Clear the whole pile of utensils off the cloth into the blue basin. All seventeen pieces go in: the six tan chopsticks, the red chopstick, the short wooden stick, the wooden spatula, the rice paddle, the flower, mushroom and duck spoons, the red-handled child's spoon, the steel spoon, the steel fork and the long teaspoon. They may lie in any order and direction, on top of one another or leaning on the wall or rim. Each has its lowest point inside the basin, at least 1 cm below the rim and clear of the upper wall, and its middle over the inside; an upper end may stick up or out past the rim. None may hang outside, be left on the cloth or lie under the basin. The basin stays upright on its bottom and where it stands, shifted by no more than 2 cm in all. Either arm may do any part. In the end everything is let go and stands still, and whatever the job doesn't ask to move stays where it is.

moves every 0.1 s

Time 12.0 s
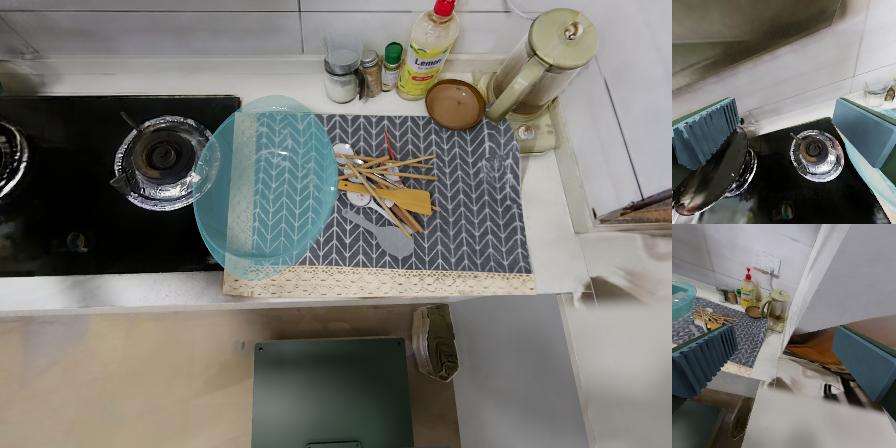C573 R623568245499539592595472513086e693582173 L409567310495536593595531493086e354592272

R491507507498500500460
R481513514497499500460
R470522522492498498460
R460530530488497498468
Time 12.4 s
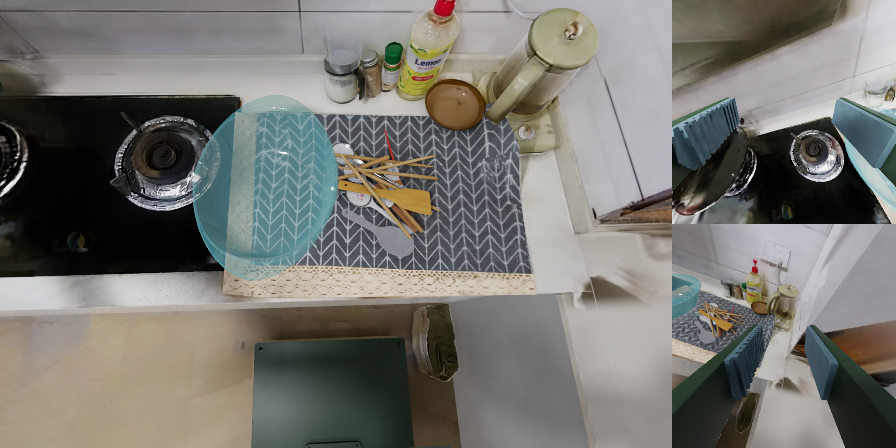C573 R612575253497547588594472518031e688568167 L409567310495536593595531493086e354592272

R457535533485497498482
R455536534483496497495
R455536533481496496500
R456536533480496496500
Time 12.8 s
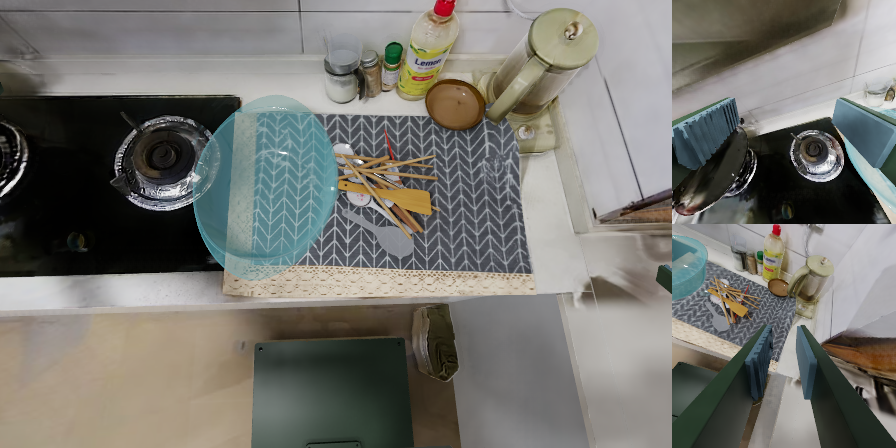C573 R593590267496568573592474529021e667526174 L409567310495536593595531493086e354592272

R456535533480495497500
R456536532479495497500
R454537533478495497500
R453537533477495497500
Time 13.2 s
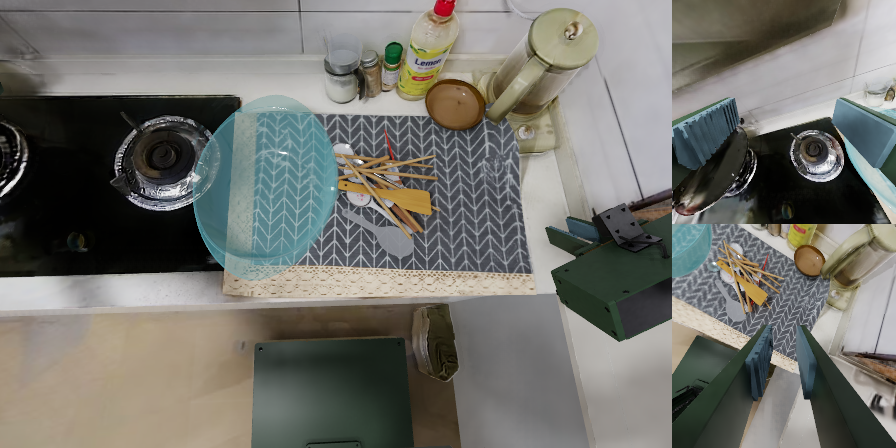C573 R573604282495587549588480543021e642504211 L409567310495536593595531493086e354592272

R454537532478495497500
R454536531480495497500
R454536531481496498500
R454536531482496498500
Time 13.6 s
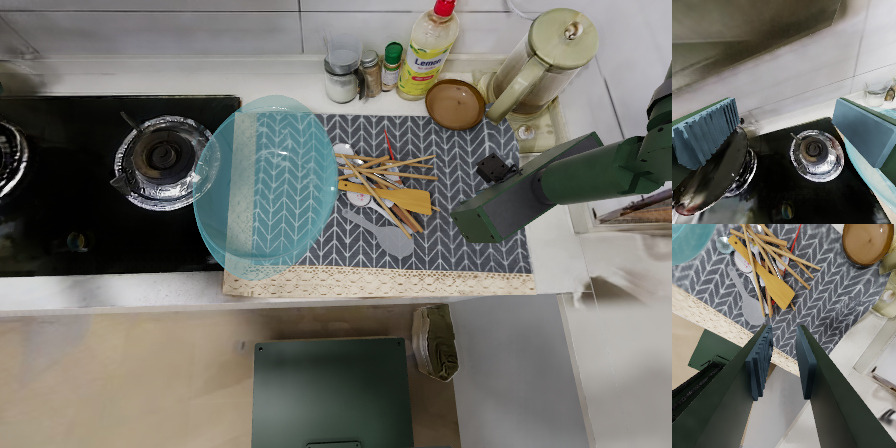C573 R554619297498598522584490554021e622510248 L409567310495536593595531493086e354592272

R455539531484497498500
R455542529485497499500
R461545525488497499500
R465548522492499499500
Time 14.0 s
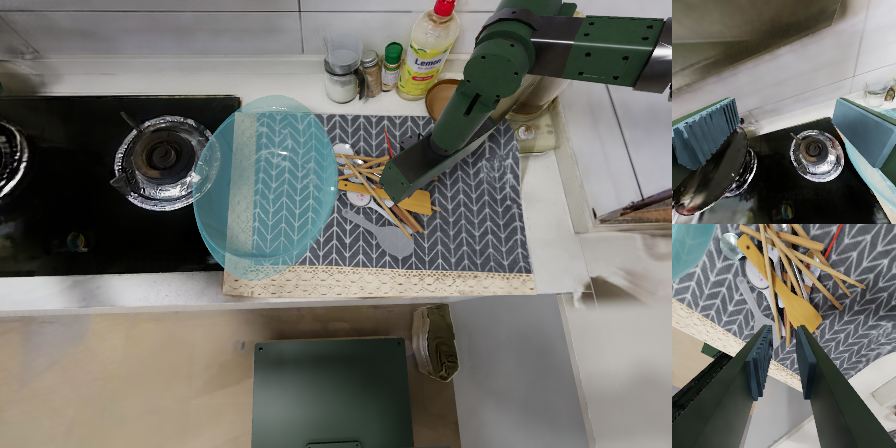C573 R536637310500600503581498558021e603527273 L409567310495536593595531493086e354592272

R478540513496500500500
R489532504
R495516501
R498502500
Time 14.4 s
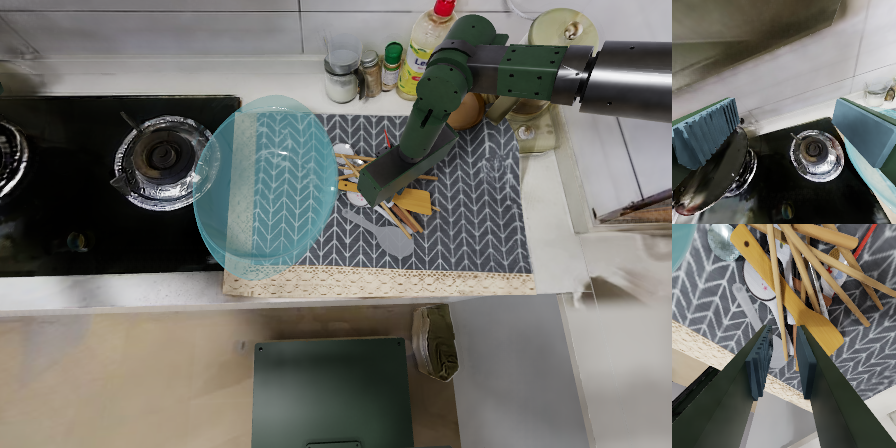C573 R531648311501600499581500559021e596536280 L409567310495536593595531493086e354592272

hold
R498499500
R498499500
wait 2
R500509497505497504500
R500520495510494508500
R499527497511493509500
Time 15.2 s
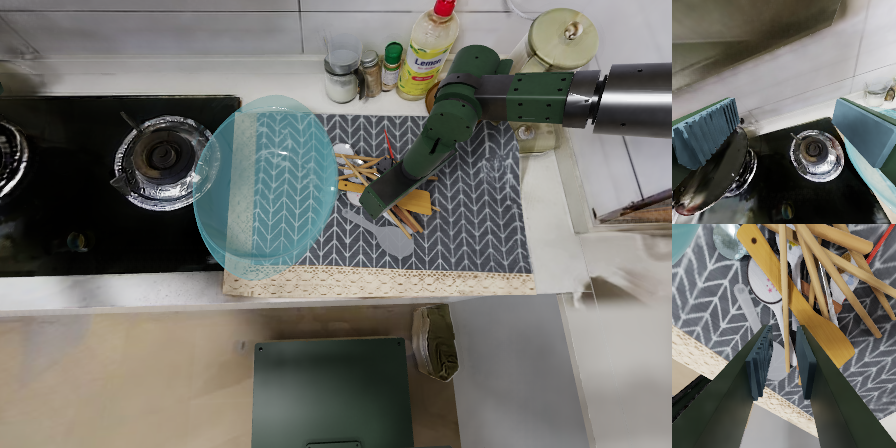C573 R530654310492599509577500563021e599535279 L409567310495536593595531493086e354592272

R498531501511494508500
R498523501506497504500
R498515501
R499508501500500500479
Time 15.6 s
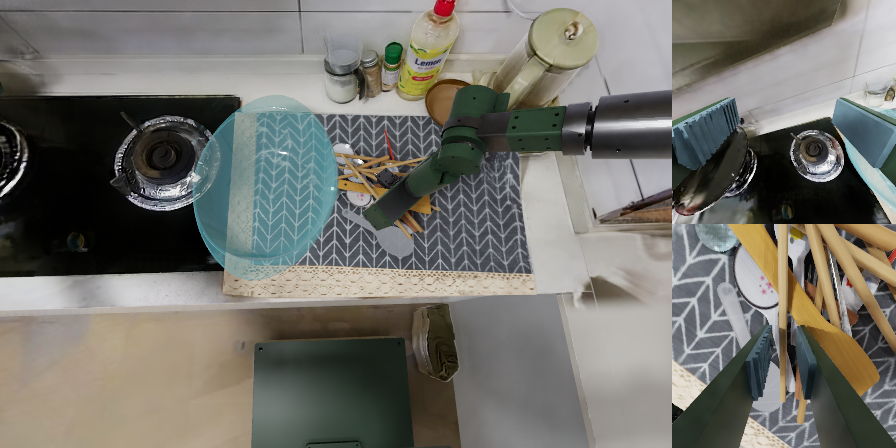C573 R530662311486598516575500566014e600536280 L409567310495536593595531493086e354592272

R499503500500500500479
R499501500500500500495
R500500500500500500495
R500500500500500500495
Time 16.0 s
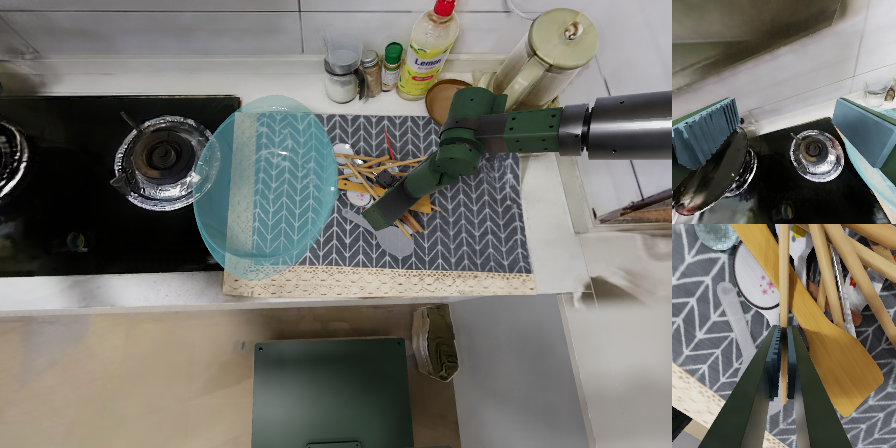C573 R530662311486598516575500566006e600537280 L409567310495536593595531493086e354592272

hold
R500490500
R500479500
R499460500493500495495
